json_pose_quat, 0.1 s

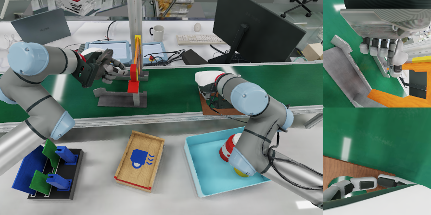R 684 -223 185, 1 1 -100, 96 29 2, 0, tips -24 112 197, -22 128 202, -33 93 138, -54 91 136, -77 93 132. L 720 100 277, -6 -92 -38, 86 15 -49, 0, tips 4 121 187, 7 137 191, 21 107 130, 41 110 127, 63 116 119. Camera 182 11 825, 56 -6 -83, -4 -100 5
{"right": {"position": [0.684, -0.223, 0.185], "rotation": [0.004, 0.597, 0.802, 0.007], "gripper": 0.000, "thumb": [-0.024, 0.112, 0.197], "index": [-0.022, 0.128, 0.202], "middle": [-0.033, 0.093, 0.138], "ring": [-0.054, 0.091, 0.136], "little": [-0.077, 0.093, 0.132]}, "left": {"position": [0.720, 0.100, 0.277], "rotation": [0.255, 0.425, 0.713, -0.496], "gripper": 0.000, "thumb": [0.004, 0.121, 0.187], "index": [0.007, 0.137, 0.191], "middle": [0.021, 0.107, 0.130], "ring": [0.041, 0.110, 0.127], "little": [0.063, 0.116, 0.119]}}

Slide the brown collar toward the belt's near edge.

{"right": {"position": [0.670, -0.225, 0.182], "rotation": [0.001, 0.596, 0.803, 0.003], "thumb": [-0.024, 0.112, 0.198], "index": [-0.022, 0.127, 0.202]}, "left": {"index": [0.007, 0.136, 0.191]}}
